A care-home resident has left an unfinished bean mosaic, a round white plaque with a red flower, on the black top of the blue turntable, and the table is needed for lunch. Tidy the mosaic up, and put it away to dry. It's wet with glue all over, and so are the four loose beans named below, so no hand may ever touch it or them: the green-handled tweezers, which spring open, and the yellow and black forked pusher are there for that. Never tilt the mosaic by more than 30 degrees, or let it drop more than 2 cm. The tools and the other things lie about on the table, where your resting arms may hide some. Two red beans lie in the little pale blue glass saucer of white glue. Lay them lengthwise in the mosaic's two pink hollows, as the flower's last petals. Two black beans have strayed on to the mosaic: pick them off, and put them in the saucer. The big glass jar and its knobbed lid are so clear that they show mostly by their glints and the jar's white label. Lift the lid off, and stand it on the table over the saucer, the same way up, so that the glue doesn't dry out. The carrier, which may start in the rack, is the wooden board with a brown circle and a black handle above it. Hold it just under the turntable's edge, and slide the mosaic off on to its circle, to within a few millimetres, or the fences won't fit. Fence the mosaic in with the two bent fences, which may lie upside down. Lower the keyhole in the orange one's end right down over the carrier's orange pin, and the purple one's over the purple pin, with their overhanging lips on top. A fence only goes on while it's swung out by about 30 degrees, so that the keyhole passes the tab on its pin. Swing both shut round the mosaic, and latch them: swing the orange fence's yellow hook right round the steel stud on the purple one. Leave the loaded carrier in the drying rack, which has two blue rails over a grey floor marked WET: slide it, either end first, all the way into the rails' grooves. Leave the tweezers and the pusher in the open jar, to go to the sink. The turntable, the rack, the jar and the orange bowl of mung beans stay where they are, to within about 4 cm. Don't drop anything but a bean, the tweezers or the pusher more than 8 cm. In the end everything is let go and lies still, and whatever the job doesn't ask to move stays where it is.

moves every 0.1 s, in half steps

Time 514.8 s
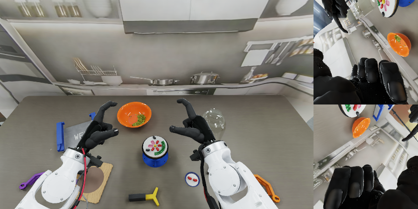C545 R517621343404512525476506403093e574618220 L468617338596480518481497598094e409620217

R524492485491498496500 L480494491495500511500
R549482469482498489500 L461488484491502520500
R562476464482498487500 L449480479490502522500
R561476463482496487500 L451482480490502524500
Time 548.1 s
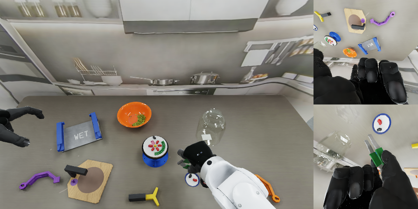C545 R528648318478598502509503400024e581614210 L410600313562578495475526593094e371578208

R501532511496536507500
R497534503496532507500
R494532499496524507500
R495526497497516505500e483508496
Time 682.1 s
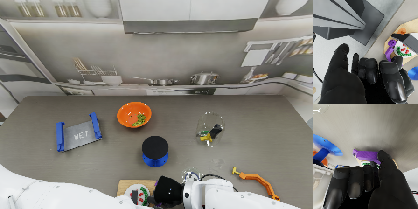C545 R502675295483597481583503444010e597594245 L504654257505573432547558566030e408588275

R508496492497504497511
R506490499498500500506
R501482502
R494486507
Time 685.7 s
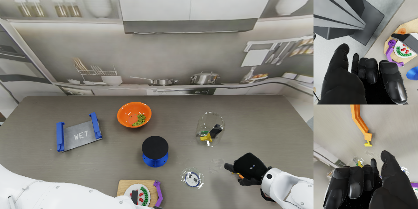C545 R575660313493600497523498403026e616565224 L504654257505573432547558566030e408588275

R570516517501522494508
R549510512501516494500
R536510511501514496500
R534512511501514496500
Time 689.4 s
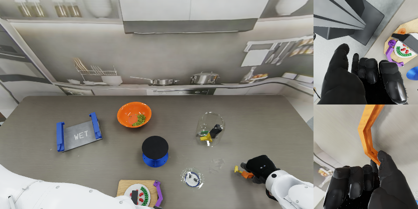C545 R592669317500600499498499400010e614571226 L504654257505573432547558566030e408588275

R499464506
R501484504
R501496502
R501496502
R501496502
R501496502
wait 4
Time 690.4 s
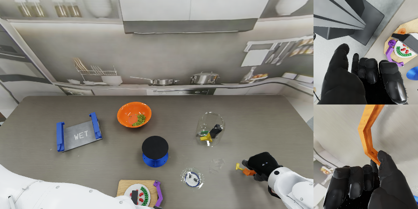C545 R592666318500600499498499400010e615569225 L504654257505573432547558566030e407588275

hold
R475484502490502514493 L500486510511502488500
R450466502483504529493 L497472520522504479500
R441452512482504533493 L495466519527506476500
R444454511480504530493 L496464517527506474500
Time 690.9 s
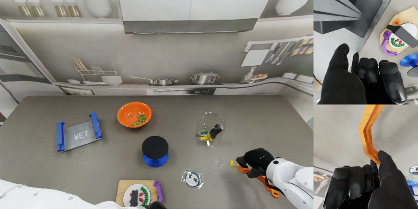C545 R582660318481597486497485401010e615567226 L504648261515582445556539573030e400586272

R444454511480504530493 L496466516525506473500
R442454510480504532493 L494468515525506475500
R441456512482504533493 L494468517525506475500
R441456512482504531493 L494468517525506475500e451492455
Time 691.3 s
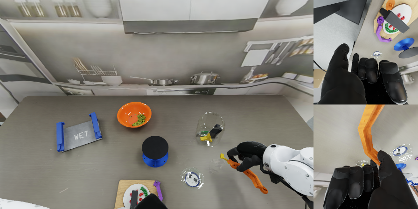C545 R570651318458587472499469405010e615568228 L504641266529587461565513575030e390583265

R444458511480504530493 L493468521525506475500e456492454
R441458512480504532493 L494468523525504475500
R444460511480504532493 L495470530525504475500
R444460511480504532493 L495472528525506475500
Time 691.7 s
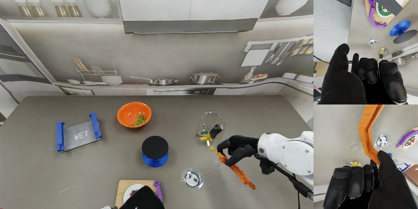C545 R558643320438569461505455411010e614570232 L503634271544586476568486572030e382580257

R444460511480504532493 L491474535527504476500
R444460511480504532493 L490476539525504475500
R444460509478504530493 L489478543525504475500
R444460509478504530493 L490478549527504476500
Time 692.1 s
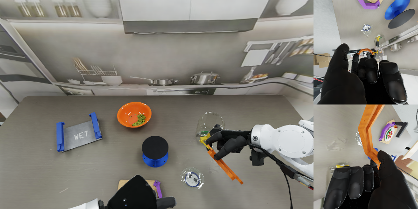C545 R546634321424546454515443419010e611574236 L502627279560579489565459564030e378579252

R442460508480504532493 L491478551526504478500
R442464508480506532493 L490478555527504476500
R442464508478506532493 L490476557527504476500
R443462507478504532493 L491478560527504476500
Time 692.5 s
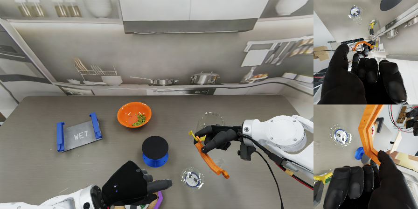C545 R534626322414519452526436428010e608579240 L501621289574568501557437552030e379579252

R443462507478504532493e477536517 L493476560529504476500
R443464507478504532493e475538517 L493480560527504476500
R439466504477504534493 L493478560527504476500
R441468504477504534493 L491478562527504476500
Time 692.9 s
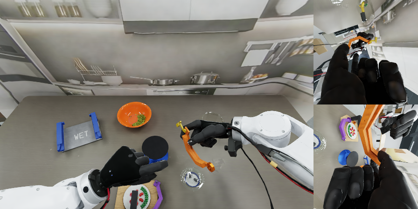C545 R522617323412490454540433437010e604585244 L500616300585551510545418535030e383584256

R446470503478504530493 L492480558524504477500e530534513
R454476503482504524493 L494484550521502482500e530532512
R463482501485502519493 L496486540516502485500
R479494501491502510493 L499492522508502492500
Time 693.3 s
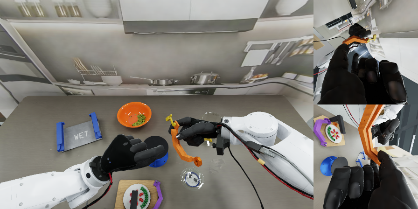C545 R514612324414471458550434444010e600589246 L499612309591539514535409523030e388589259

R484496500494502509493 L497496520508500494500
R481492502491502510493 L497492520509500490500
R480492499491500510493 L499492520508502492500
R484494500494500509493 L498494516506502493500
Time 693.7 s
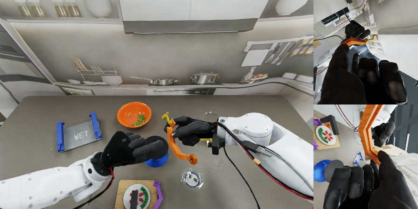C545 R511609324416464460554435447010e599591247 L498611312593533514530406517030e391590260

R487496501494502507493 L498494516505500495500
R487496501494502507493 L498494516505500495500
R486496499494500507493 L499494514506500493500
R484496498494500507493 L499494514506500493500
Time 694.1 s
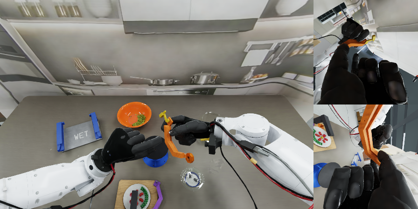C545 R508608324417459462556435448010e598592247 L498609314595529515527405513030e393592261

R490500500495502505493 L500496510
R496502499 L499500506e504512493
R499504498 Le500510490
hold
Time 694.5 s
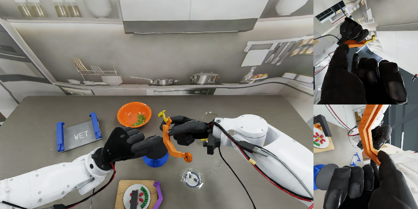C545 R508607324418457463557436449010e597593247 L498609315595527516525404513030e394594261

R498504500
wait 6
L514504501
L528506505500502498500
L532506506
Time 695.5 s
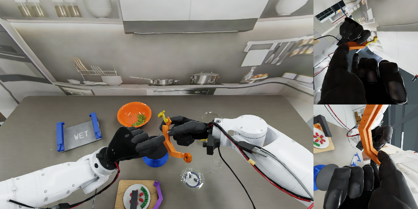C545 R507608324418457463557435449010e597593247 L501610316595527515525404513030e397595262

L526506504
L520506503
L516506504e514516495
L516506504e512516495
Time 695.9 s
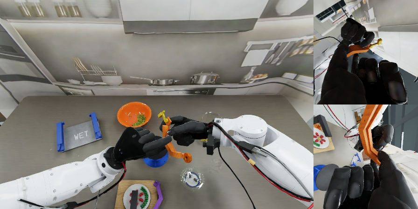C545 R507608324418457463557435449010e597593247 L506611317595527515525404512030e400597263

L507502504
L507500496498500500486
L511498490500500500486
L512496486500500500494
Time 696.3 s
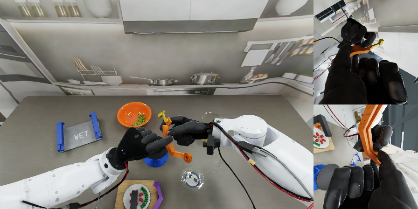C545 R507608325418457463557435449010e597593247 L507611316595527515525404513018e401598263

L507498489500500500491
L501498494500502500490
hold
hold
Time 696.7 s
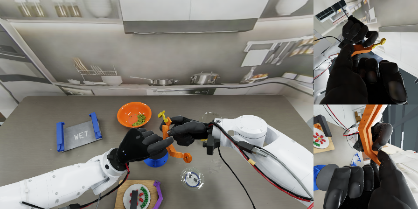C545 R507608324418457463557435449010e597593247 L508611315595527514525404513011e401598262

hold
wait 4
R506506493500500500525
R513512489500500500525
R511510490500500500517
